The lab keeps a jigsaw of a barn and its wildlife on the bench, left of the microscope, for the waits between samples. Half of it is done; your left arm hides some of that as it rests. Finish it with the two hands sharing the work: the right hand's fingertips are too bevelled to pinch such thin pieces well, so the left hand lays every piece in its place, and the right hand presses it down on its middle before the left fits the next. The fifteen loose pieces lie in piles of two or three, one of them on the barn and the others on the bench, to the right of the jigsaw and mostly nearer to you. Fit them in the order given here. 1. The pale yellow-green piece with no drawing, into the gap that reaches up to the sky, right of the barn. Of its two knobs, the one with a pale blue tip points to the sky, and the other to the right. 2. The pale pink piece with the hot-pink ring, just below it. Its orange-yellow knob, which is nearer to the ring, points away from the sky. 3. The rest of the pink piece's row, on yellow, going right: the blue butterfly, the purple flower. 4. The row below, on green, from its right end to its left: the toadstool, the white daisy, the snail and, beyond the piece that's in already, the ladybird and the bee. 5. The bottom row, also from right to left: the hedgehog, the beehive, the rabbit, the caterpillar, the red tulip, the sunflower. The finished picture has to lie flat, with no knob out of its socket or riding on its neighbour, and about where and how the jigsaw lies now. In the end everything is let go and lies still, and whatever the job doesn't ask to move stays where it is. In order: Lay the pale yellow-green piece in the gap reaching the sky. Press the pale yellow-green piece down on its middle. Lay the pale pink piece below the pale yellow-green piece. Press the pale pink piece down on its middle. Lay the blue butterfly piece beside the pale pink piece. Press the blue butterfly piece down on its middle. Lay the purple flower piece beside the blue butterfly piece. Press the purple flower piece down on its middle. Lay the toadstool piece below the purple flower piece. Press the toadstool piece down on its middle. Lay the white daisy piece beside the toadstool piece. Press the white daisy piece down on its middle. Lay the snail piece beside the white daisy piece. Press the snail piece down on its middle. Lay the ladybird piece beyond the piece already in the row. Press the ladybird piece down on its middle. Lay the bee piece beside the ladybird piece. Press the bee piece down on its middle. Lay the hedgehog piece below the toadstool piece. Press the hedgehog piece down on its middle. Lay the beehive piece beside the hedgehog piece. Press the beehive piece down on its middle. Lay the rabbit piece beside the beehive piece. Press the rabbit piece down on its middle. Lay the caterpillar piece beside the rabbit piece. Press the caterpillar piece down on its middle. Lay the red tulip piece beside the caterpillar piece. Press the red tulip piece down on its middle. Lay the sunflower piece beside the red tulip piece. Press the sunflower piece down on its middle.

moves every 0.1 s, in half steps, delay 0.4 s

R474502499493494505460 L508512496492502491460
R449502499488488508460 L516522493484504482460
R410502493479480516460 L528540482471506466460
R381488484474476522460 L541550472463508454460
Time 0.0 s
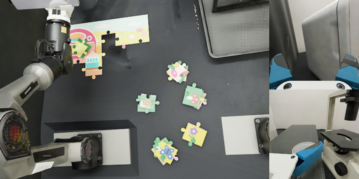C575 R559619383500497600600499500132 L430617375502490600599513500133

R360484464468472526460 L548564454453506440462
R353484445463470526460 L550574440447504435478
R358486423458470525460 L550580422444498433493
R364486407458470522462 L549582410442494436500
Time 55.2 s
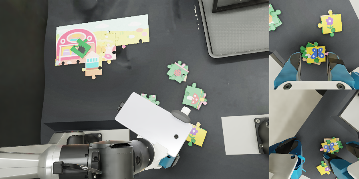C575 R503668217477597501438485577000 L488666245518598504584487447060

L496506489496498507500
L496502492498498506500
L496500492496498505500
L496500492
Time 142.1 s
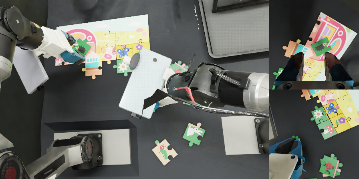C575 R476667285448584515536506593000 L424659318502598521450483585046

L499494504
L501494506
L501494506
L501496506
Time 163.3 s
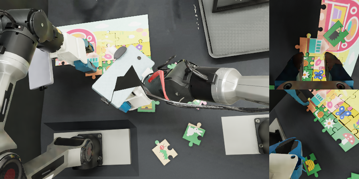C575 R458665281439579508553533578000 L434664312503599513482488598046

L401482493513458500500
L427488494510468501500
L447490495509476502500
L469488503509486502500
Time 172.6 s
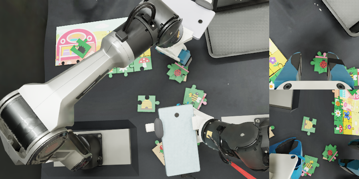C575 R493668270448581527493465593000 L499666311511598517583500445057

L500510487495506506500
L498506490496506505500
L498504490498504506500
L496504492498504506500
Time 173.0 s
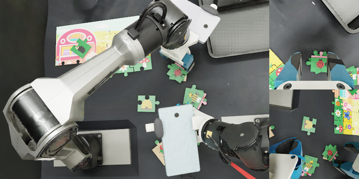C575 R493668270448581527493465593000 L500669309509599513582500442057

L496504492499504504500
L495504493499504504500
L497504495
L495504496
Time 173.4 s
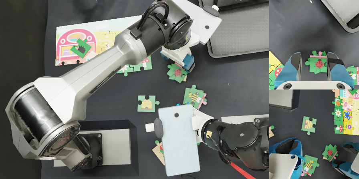C575 R493668270448581527493465593000 L501669309509599512581500441057

hold
hold
hold
L504504498499502502500
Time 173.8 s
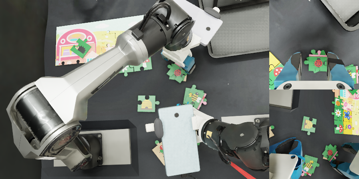C575 R493668270448581527493465593000 L501670307508599511581500441057

L511510493496504505500
L511514491496504505500
L509514489495504503500
L505510491
L505506494
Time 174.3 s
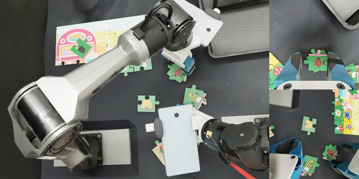C575 R493668270448581527493465593000 L501670307507599510580500440057

L505504494497500500500
L505504494
L504502495
L504502495
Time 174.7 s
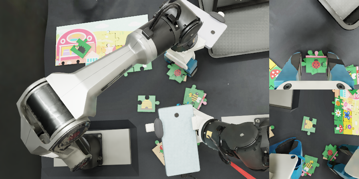C575 R494668270448581527493465593000 L502672306505599509579501438057

L504500495
L504500495
L503500497498500499484
L503500497498500499484
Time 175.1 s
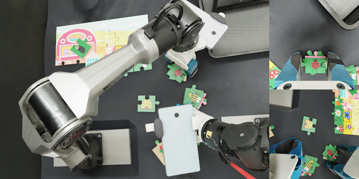C575 R494668270448581527493465593000 L503673306505600508578501438057

L501500498500500500491
L498502499500500500495
L498502499500500500495
L498502499500500500495
L498498499500500500505
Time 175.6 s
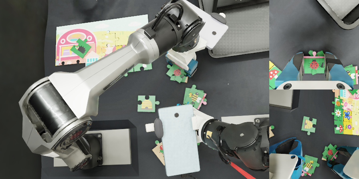C575 R494668270448581527493465593000 L503673306505600507578501438046

L498496499
L502484501503500497500
L505474504505500494500
L500456513508498491500
L492444519510494488500
L474446528510490488500
L459454536509484489500
L455470535505484494500
L460482529503486497500
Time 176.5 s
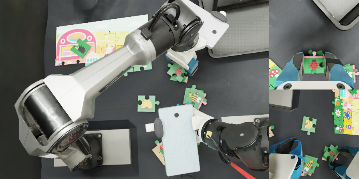C575 R494668270448581527493465593000 L504669306508599510578500438046

L475488518503492497500
L484492510
L491494505
L495494506
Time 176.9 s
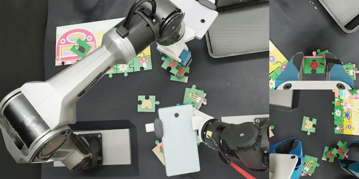C575 R494668270448581527493465593000 L499663310512598514582498443046

L496494507
L498494509
L499494507
L501496506
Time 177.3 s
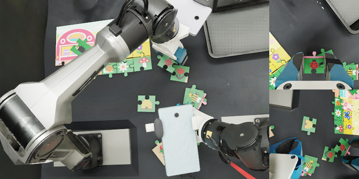C575 R494668270448581527493465593000 L496663311512598514584498445046

L502498504
hold
hold
hold
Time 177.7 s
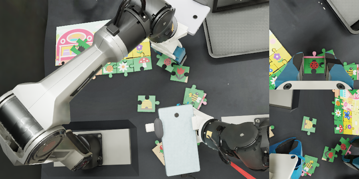C575 R494668270448581527493465593000 L496662312512598514584498445046

hold
hold
L478492510503494500500
L455484523504490498500
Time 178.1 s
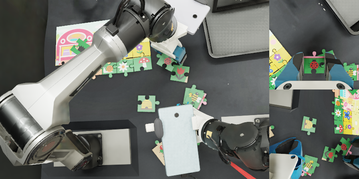C575 R494668270448581527493465593000 L496662312512598515584498445046

R481496492492504501500 L409480541507480498500
R462494486486508501500 L376482552508472499500
R426490480478516505500 L350488549510468501500
R398486472470520508500 L340492541510468503500
R375486479466526513500 L336498528509468505500
R362486487463528516500 L335502516508466506500
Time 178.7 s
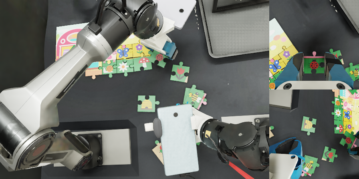C575 R493668270449582527494466594000 L487660316513598518588497452046

R357488500465528517500 L335508501506466508500
R355490512468528520500 L334512489506466508500
R358492527469528521500 L337518474504466508500
R360492537471530523500 L342522462502464510500
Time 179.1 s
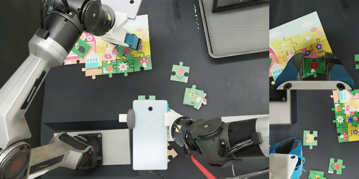C575 R477667267450584521507479598000 L462658321509597524596499470046

R376492542475526524500 L370528459496470507500
R390492544479524522500 L397530461492476506500
R418492539485518518500 L440530478487488503500
R438490531490514515500 L471532491484494500500
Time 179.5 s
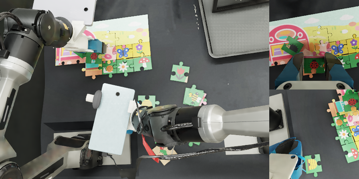C575 R455668270447583516524497597000 L435660318501596527600501492046

R459486518493508512500 L490530499483500499500
R474486509497504510500 L496528502484500497500
R482484503498502509500 L498520499487500497500
R485484503498502509500 L500516497487500497500
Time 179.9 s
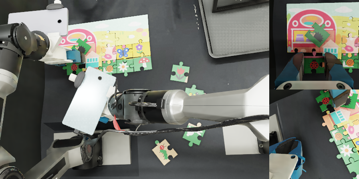C575 R440670277443581514536509593000 L420665312496597523600503505046

R487486503499502507500 L501510496488500498500
R487486503499502507500 L501508496491500498500
R490488502 L501504493
R493490502 L501504493
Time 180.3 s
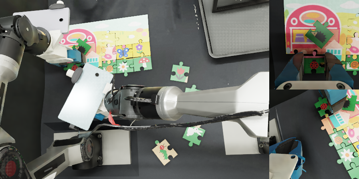C575 R438670278441580514537511592000 L419669313497599517600503505046

R496494502 L501502493
R497494500 L501502496
R497494500 L501502496
R500496500
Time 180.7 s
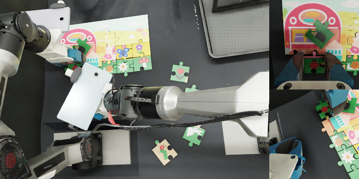C575 R437669278440579514537512592000 L419670313497599514600502505046

hold
hold
hold
hold
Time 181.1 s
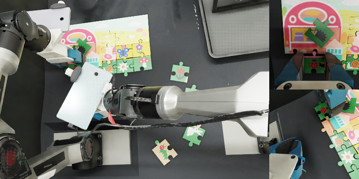C575 R436669278440578514538512592000 L419670312498599513600502505046

L502506501
L503510503497500497500
L503512503494500498500
L502510504
L500506503
L500506500498500499500
L500504500
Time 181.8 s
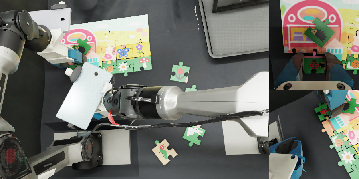C575 R436669278439578514538513592000 L419671312498599511600501505046

hold
L500502500498500499500
hold
hold
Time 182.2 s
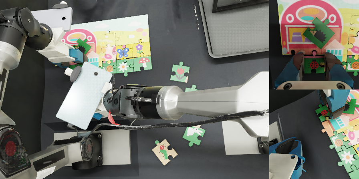C575 R436668279439578514538512592000 L420672312499600509600500505046

hold
hold
hold
hold
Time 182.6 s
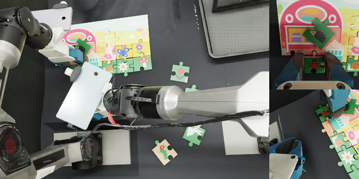C575 R436668279439578514538512592000 L420672312500600509600500505046

hold
hold
hold
L500500500500500500514
L500500500500500500506
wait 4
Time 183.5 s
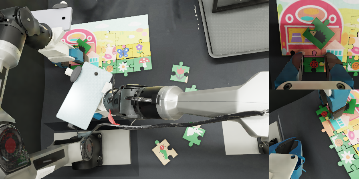C575 R436668278439578514538512592000 L420672313500600509600500505052

hold
L499498502
L499494502
L499486504504500501500
L498478506509500502500
L486466507514496502500
L477456509519490503500
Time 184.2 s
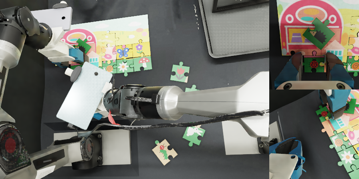C575 R436668278439578514538512592000 L420672313500600509600500505052

L443454502520476504500
L419456495519466503500
L390462482519454503500
L380468473517448501500
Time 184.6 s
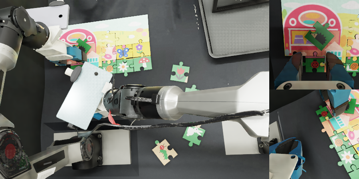C575 R436668278439578514538512592000 L418669314499599513600500506052

L376472462516446503500
L377478457515446504500
L391482456512452505500
L407486456512458505500
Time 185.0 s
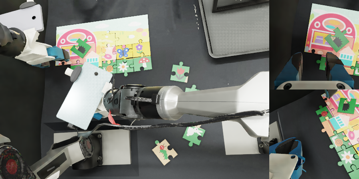C575 R436668278439578514538512592000 L405663312494598521597500526052

L430488465509468505500
L450488476507476504500
L472492487506486502500
L486494498505494504500
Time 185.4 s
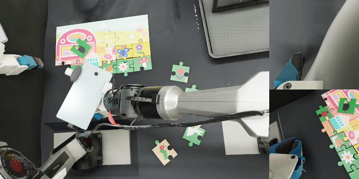C575 R436668278439578514538512592000 L386660303487596524585499553052

L493492505505498504500
L495492506505498504500
L495494506
L495494506
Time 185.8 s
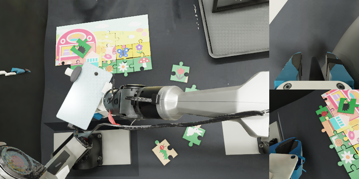C575 R436668278439578514538512592000 L379660298483596523577498563052

L496496505
hold
hold
hold
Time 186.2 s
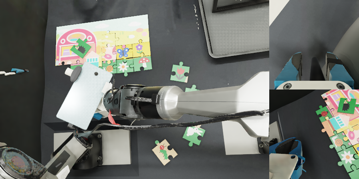C575 R436668278439578514538512592000 L379659299483595524577498563052

hold
R484492516501500498500
R469484534503502497500
R447474563508502494500
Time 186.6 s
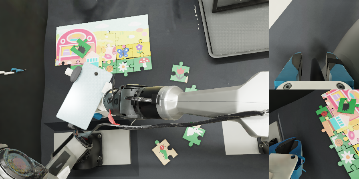C575 R436668278439578514538512592000 L378659299482595525577498564052

R435474584509500489500
R434480604510496482500
R435484615507494480500
R455510603504490477500
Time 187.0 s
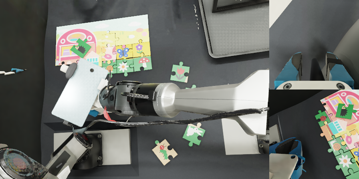C575 R433665282439577516538511592000 L378659299482595525577498564052

R474534585501488474500
R494556547496490476500
R506566518494492479500
R510560498494496485500
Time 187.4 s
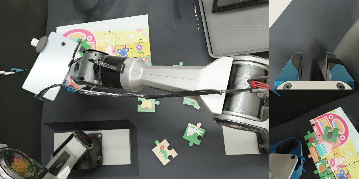C575 R420659300443580520537503593000 L378659299482595525577498564052

R506550492496496489500
R506542492496498492500
R508540491496498492500
R508538491496498492500
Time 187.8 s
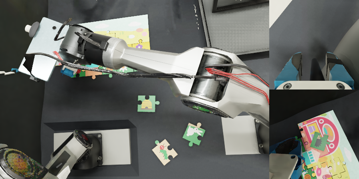C575 R418666309451585518534500594000 L378659299482595525577498564052

R511538491496498492500
R511536491496498492500
R511534491496498492500
R508528491497498495500
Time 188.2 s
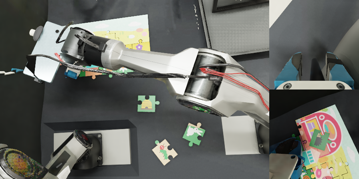C575 R419670309453587517534500594000 L378659299482595525577498564052

R508526491497498495500
R509528492497498495500
R511526491497498495500
R511526491497498495500
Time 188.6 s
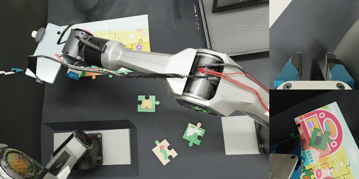C575 R419672309455588516534500594000 L378659299482595525577498564052

R511528491497498495500
R506510492
R502494494498500499500
R502482494500500500500
R499472494500500503500
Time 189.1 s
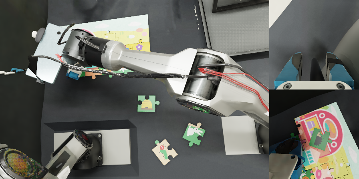C575 R419672309454587516533500594000 L378659299482595525577498564052

R495448496502500507500
R494422498504500511500
R490426499504500511500
R490442499502500510500
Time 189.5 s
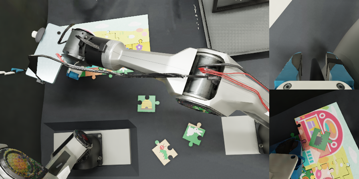C575 R419672309454587516533500594000 L378659299482595525577498564052

R493462499502500507500
R491470498502500507500
R493470499
R490468499502500507500
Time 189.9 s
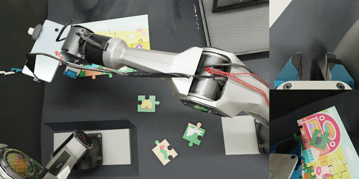C575 R419667309452586517533500594000 L378659299482595525577498564052

R490472499
R492480501
R493486502
R495492503
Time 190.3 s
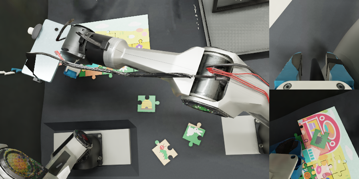C575 R420666309452586517533500594000 L378659299482595525577498564052

R496494502
R497496500
hold
hold
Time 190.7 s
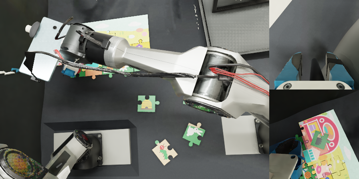C575 R419663309450585517533500594000 L378659299482595525577498564052

hold
hold
hold
R521492499501502496500
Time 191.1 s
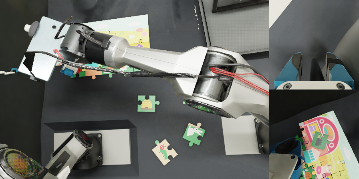C575 R418663309450585518533500594000 L378659299482595525577498564052

R544482497501506493500
R583470494502510488500 L514492517502506501500
R615468490503514484500 L529484537506512502500
R642472483504516480500 L564480567506524502500
R655476476504516480500 L589478587507532501500
R663484470507514480500 L611480595506536499500
R666492464507514480500 L619484591503536497500
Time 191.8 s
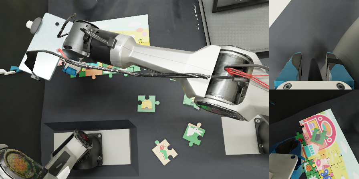C575 R425657308451585520536499593000 L380658300482595526578498563052

R664502460509512479500 L629494579500534497500
R664510457509510479500 L637498567498534496500
R663522454509504479500 L641502550497534497500
R662528453509502479500 L643502541495534496500
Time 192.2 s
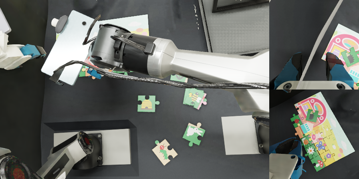C575 R448650304459588526544494590000 L395655314487594532588496547052

R659540450511496481500 L646504528494534498500
R656548448514492480500 L649504518494534498500
R648560441517480480500 L652508502494534498500
R639566436518472478500 L650508492494532501500
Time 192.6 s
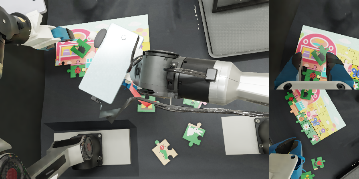C575 R473649295467589531546487587000 L418654326495594535596495526052

R617572423521452478500 L649510478494532501500
R596574410521436478500 L646512471493532502500
R564560410518432481500 L642514457493532502500
R541546417517434483500 L640514450493530502500
